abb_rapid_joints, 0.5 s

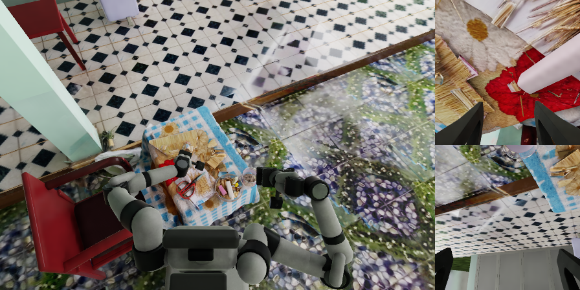R joints 52 82 116 -137 23 -66 -92, 278 -255 396, 58 -2 -82, 3 100 -1, 89. L joints -46 36 -74 -99 -36 48 -59, 471 133 78, 27 17 -95, -94 27 -22, 43. Camera -99 -23 1267, 50 -2 -87, -1 -100 2
T_ROB_R: MoveAbsJ [51.6,81.7,116.1,-137.1,23.3,-66.0,-92.1], vmax, fine, tool0;
T_ROB_R: g_MoveTo 88.9;
T_ROB_L: MoveAbsJ [-46.5,36.2,-74.2,-99.2,-36.0,48.2,-59.2], vmax, fine, tool0;
T_ROB_L: g_MoveTo 43.2;

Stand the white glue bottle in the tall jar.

T_ROB_L: MoveAbsJ [-56.8,33.7,-91.1,-100.5,-47.5,35.5,-67.2], vmax, fine, tool0;
T_ROB_L: g_MoveTo 43.8;
